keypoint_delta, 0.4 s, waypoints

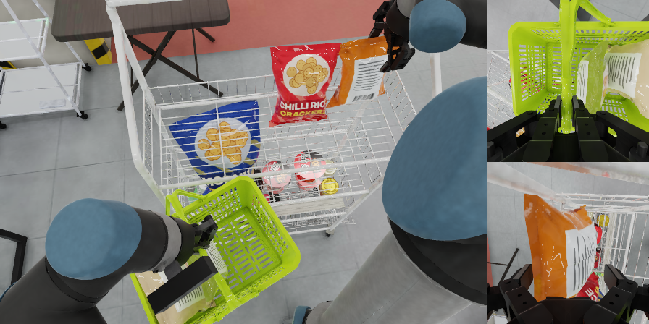R 331 570 559, -4 99 17, 19 17 -97, 85. L -78 576 102, 24 96 14, -80 27 -53, 11. Camera 1651, 0 91 42, 100 -1 0

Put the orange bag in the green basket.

R497501507504519470508489459 L500500500509497506491503494
